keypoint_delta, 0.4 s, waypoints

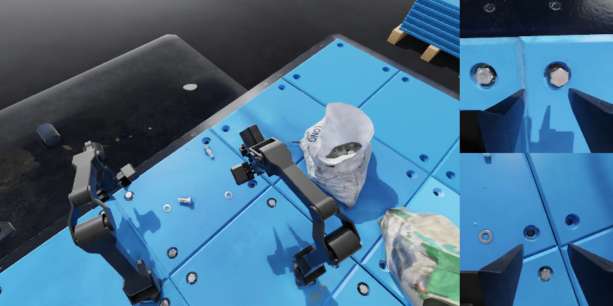R 81 784 437, -4 92 38, 91 -13 39, 46. L -425 883 390, -1 100 1, 74 0 67, 44. Camera 944, -2 84 54, 100 2 0

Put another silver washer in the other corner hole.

R399602513518510397498525431 L436444373480502502487498508
